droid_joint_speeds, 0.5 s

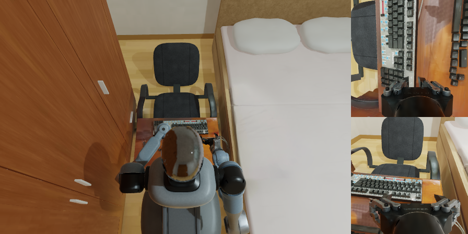R joints -89 80 30 116 6 -31 -5, 410 -205 140, 79 13 -60, 15 -99 -2, 104. L joints 47 -73 4 -99 82 39 82, 442 129 84, 33 10 -94, -94 -3 -33, 24. Camera -166 15 1526, 46 1 -89, -1 -100 -1

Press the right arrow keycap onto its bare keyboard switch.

[0.00, 0.00, 0.00, 0.00, 0.00, 0.00, 0.00, 0.00, 0.42, 0.00, -0.20, -0.24, 0.07, -0.22, -0.16, 0.76]
